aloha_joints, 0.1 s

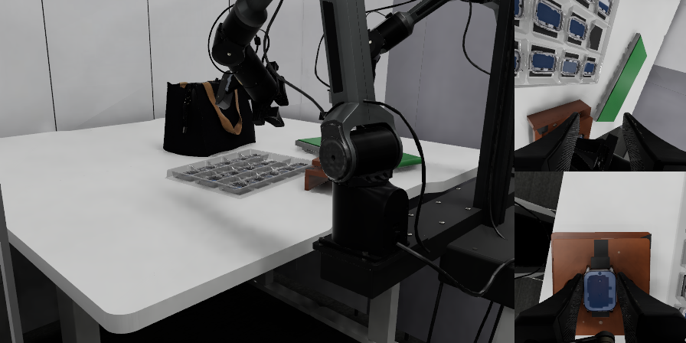R joints 46 110 -69 21 44 -73, 231 17 79, -8 33 -94, 97 24 0, 36. L joints -10 104 -66 -61 53 6, 360 85 155, 14 -75 -65, 31 -59 74, 46. Camera -343 810 302, 70 -66 -27, -68 -73 0
[-0.168, 1.817, -1.154, -1.065, 0.921, 0.104, 0.46, 0.805, 1.925, -1.212, 0.373, 0.774, -1.267, 0.36]

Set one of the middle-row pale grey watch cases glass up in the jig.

[-0.168, 1.817, -1.154, -1.065, 0.921, 0.104, 0.46, 0.804, 1.925, -1.212, 0.374, 0.773, -1.269, 0.31]
